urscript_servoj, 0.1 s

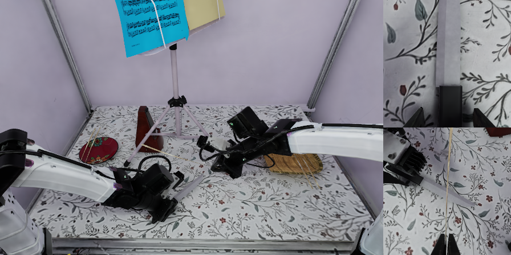R joints 48 95 67 -26 -16 -20, 250 -49 135, 18 61 -78, 96 -28 0, 1. L joints -61 95 42 -9 -8 -17, 192 102 18, 36 -34 -87, -68 -73 0, 51. Camera -177 8 663, 76 2 -65, 2 -100 -2
servoj([0.8406, 1.6603, 1.1771, -0.4556, -0.2840, -0.3574]) # right
rq_move(252) # right
servoj([-1.0666, 1.6582, 0.7360, -0.1592, -0.1476, -0.2913]) # left
rq_move(111) # left

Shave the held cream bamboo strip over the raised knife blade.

rq_move(255) # right
rq_move(223) # left
